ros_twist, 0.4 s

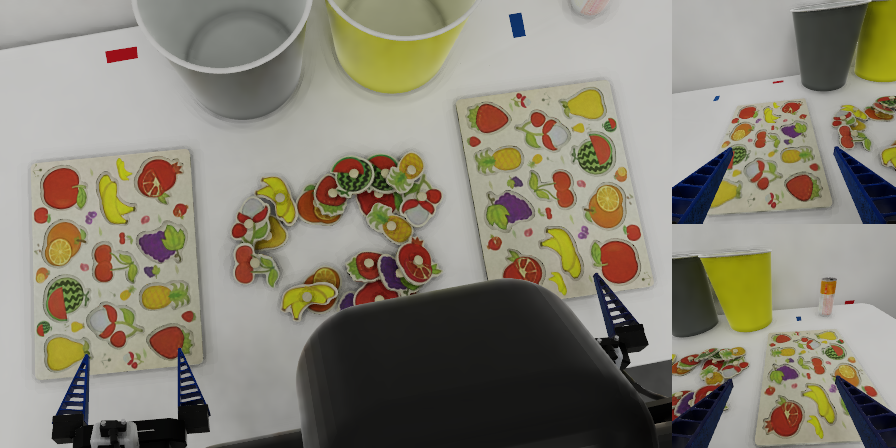R 187 -248 134, 98 -6 -20, -7 -100 -3, 103. L 199 250 138, 97 -10 -24, -12 -99 -9, 103. Camera 104 31 1112, 21 -4 -98, -20 -98 0

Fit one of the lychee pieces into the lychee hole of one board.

right_twist: {linear: {x: 0.000, y: 0.000, z: 0.000}, angular: {x: 0.00, y: 0.00, z: 0.00}}
right_gripper: {position: 0.103}
left_twist: {linear: {x: 0.060, y: 0.013, z: -0.026}, angular: {x: -0.18, y: 0.20, z: -0.06}}
left_gripper: {position: 0.047}
